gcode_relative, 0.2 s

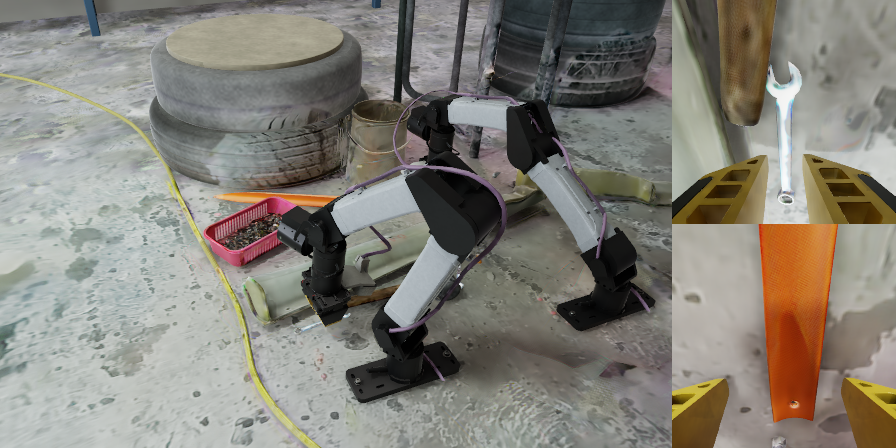R 491 -113 24, 5 -1 -100, 100 7 5, 76. L 167 319 28, 14 2 -99, -98 -13 -14, 23. Camera -586 593 788, 77 -31 -56, -37 -93 0

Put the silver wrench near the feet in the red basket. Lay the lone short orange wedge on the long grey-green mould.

T1 G91 G1 X0.6 Y0.1 Z-0.2 A0.0 B0.0 C0.0 S75.4
T2 G91 G1 X-0.5 Y0.0 Z-0.5 A0.2 B0.0 C-0.1 S22.1
